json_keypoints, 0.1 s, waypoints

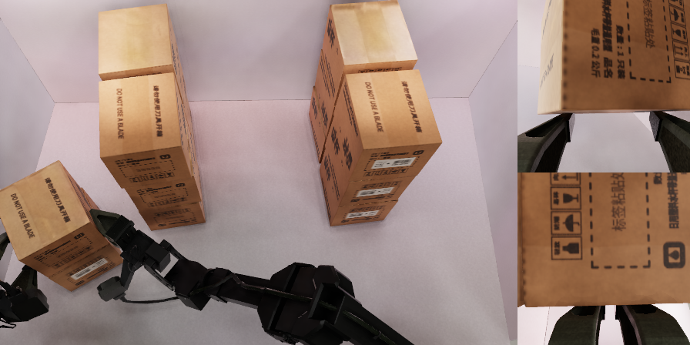R 318 313 179, 56 83 3, -2 -2 100, 6. L 244 438 186, 91 -8 -40, -40 -24 -88, 69. Camera 11 1 985, 44 0 -90, 0 -100 0
{"right": {"points": [251.6, 213.8, 175.8, 318.7, 313.8, 166.3, 318.1, 313.1, 192.7]}, "left": {"points": [134.2, 448.4, 234.0, 225.9, 427.9, 147.2, 261.8, 449.0, 225.6]}}

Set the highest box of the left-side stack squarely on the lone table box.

{"right": {"points": [251.0, 193.3, 197.8, 313.8, 296.0, 189.9, 313.1, 295.2, 215.7]}, "left": {"points": [123.4, 460.3, 242.4, 214.3, 437.4, 155.3, 251.0, 458.3, 233.4]}}
